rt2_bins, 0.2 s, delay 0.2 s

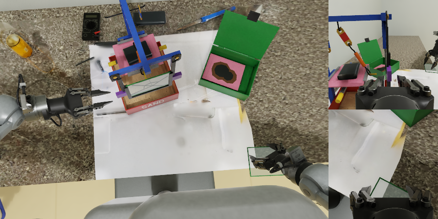R 197 -357 32, 36 18 -91, 45 -89 0, 82. L 378 158 242, 19 -94 -27, -98 -20 0, 30. Camera 129 1 1044, 24 -2 -97, -7 -100 0

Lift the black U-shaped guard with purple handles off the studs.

0 128 128 128 128 128 128 23 129 125 126 124 127 131 172
